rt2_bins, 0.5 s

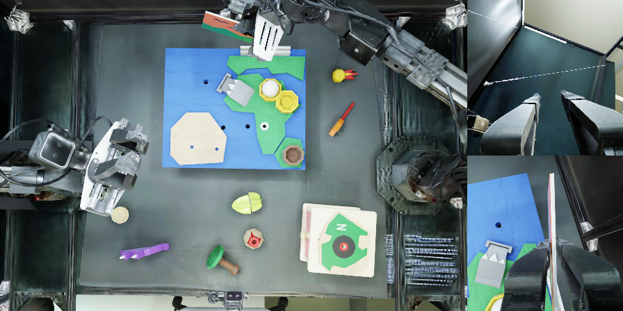R 302 -10 235, 22 64 -73, 97 -24 8, 4. L 39 123 445, 24 -53 81, -90 18 39, 19. Camera 6 -14 861, 5 2 -100, 0 -100 -2

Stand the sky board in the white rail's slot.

0 141 95 119 96 145 155 255 128 128 128 128 128 128 169
